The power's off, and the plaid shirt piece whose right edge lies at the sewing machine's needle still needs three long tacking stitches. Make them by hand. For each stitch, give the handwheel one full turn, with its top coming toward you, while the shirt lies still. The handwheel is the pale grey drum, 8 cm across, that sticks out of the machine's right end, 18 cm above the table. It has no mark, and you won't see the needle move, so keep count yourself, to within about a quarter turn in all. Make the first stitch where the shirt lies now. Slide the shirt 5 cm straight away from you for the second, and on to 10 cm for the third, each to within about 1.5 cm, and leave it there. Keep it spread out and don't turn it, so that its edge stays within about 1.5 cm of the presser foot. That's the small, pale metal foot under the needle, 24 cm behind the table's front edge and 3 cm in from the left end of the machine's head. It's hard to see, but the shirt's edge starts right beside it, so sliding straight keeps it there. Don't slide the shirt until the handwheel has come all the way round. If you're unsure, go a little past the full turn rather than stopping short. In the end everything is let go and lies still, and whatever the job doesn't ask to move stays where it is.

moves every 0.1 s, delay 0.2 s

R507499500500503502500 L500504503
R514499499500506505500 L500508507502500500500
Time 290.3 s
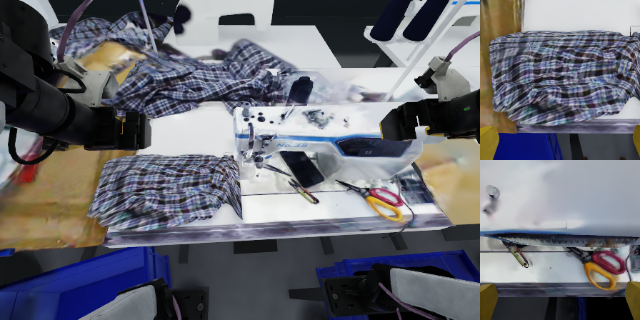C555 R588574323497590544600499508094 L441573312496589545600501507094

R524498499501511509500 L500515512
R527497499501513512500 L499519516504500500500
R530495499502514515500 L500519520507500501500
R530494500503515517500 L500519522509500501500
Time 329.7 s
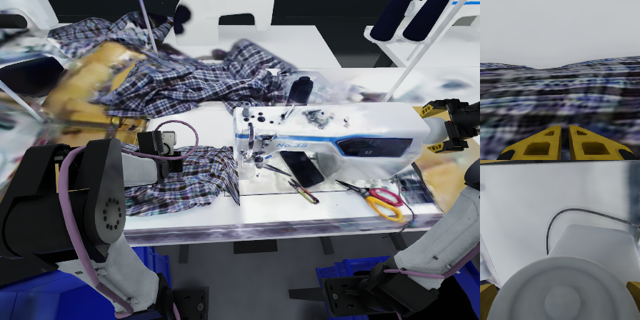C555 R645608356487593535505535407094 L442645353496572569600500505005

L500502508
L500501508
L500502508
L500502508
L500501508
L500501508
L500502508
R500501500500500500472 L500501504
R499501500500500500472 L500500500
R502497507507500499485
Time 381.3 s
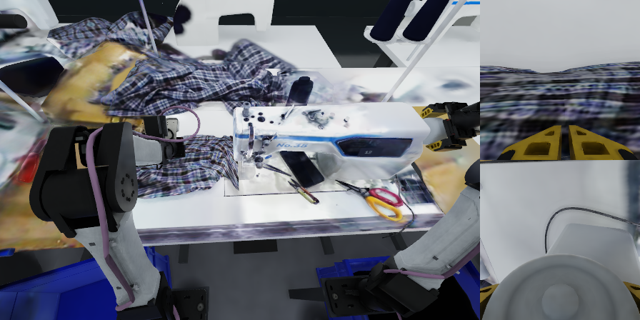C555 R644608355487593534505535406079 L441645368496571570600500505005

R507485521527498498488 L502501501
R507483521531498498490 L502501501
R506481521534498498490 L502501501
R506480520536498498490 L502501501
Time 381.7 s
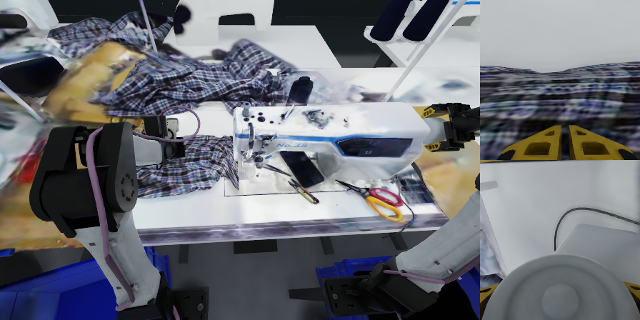C555 R644608356486586548505549413079 L441645368496571570600500505005

R506478518536498498490 L502501501
R506476517536498497490 L502501501
R506475516536498497490 L502501501
R506473514536498497490 L502501501
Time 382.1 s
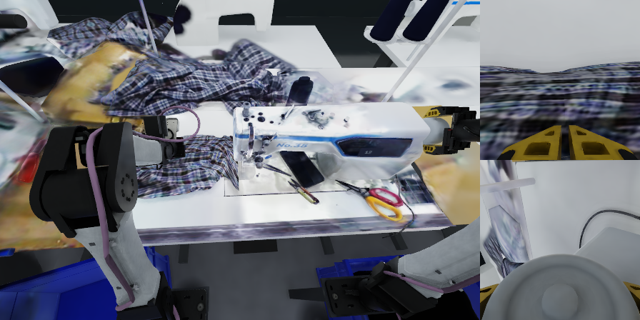C555 R644607357485569571504572431079 L441645368496571570600500505005

R506472513536499497490
R505470511536499496490
R505468509537499496490 L502501501
R504466507536499496490 L502501501
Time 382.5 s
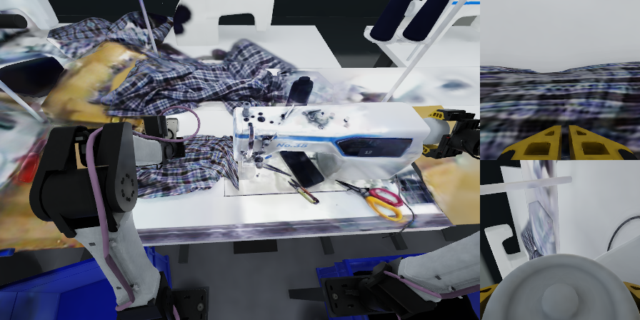C555 R644605358484548586503588452079 L441645368496571570600500505005

R503464505536499495490
R502464502536498496490
R499464499537497496490
R499470498533497497490
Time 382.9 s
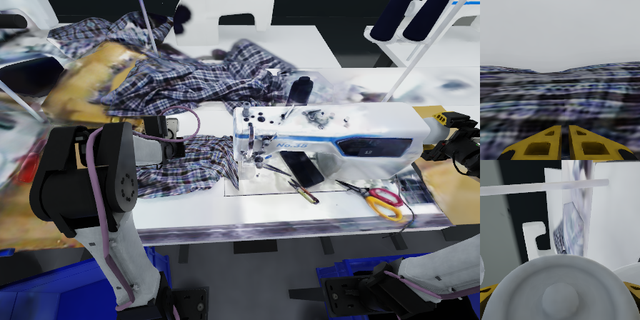C555 R644604358485519597501598481079 L441645368496571570600500505005

R498477497529498498490
R499487497520498500490
R500498498512499501490
R500499497506499501516
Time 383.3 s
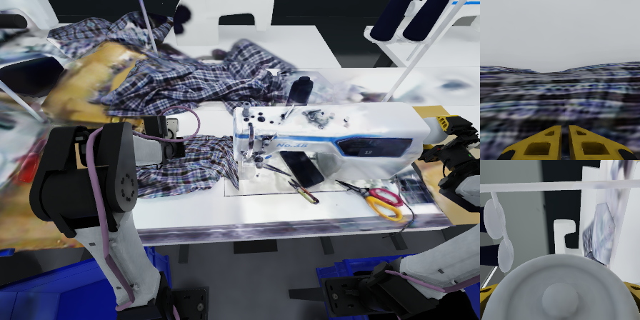C555 R644603358485495599499600505079 L441645368496571570600500505005

R500499497504499500516
R500507496497499501512
R501514496491498501500
R500519491483498501500
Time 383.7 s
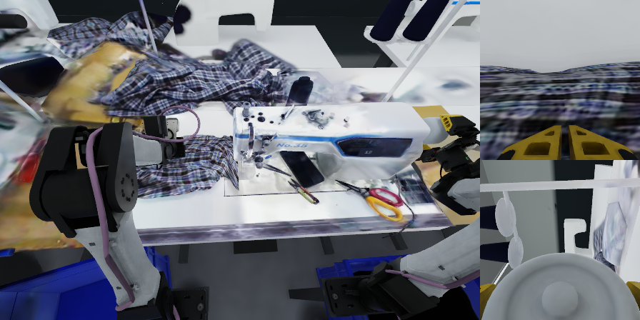C555 R644602358485491598497600508093 L441645368496571570600500505005

R497519486477497502500
R494517480473496502500
R493517476471496503500
R495513475469496502500
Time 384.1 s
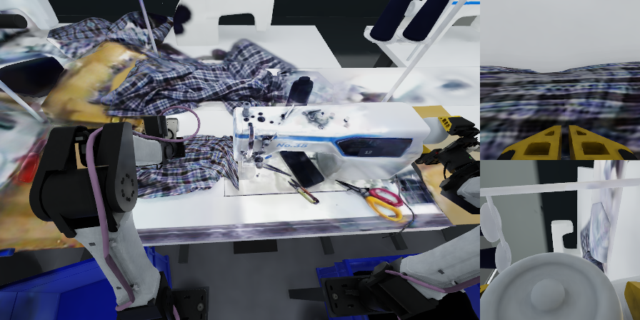C555 R644605356485505599497600494094 L441645368496571570600500505005

R495510474468497502500
R496506476468498501500
R497501478468499500500
R498499482469499499500
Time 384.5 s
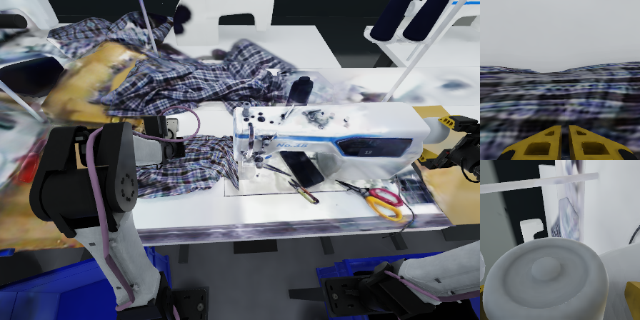C555 R644605352483532593498595468094 L441645368496571570600500505005

R498497486469500498500
R497501492469499498500
R496507496468499499500
R496517498467499501500
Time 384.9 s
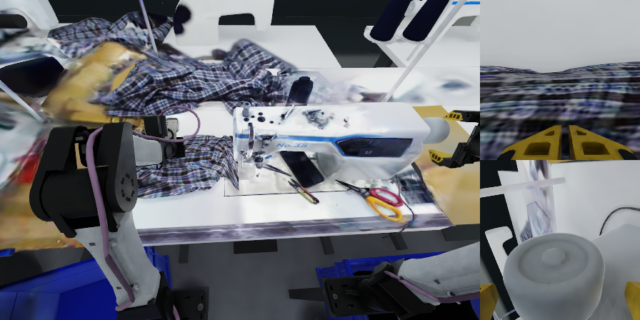C555 R645599349486559580501580441094 L441645368496571570600500505005

R496520498467500501500
R497520498469500501500
R497519498471500500500
R498515495478500500500
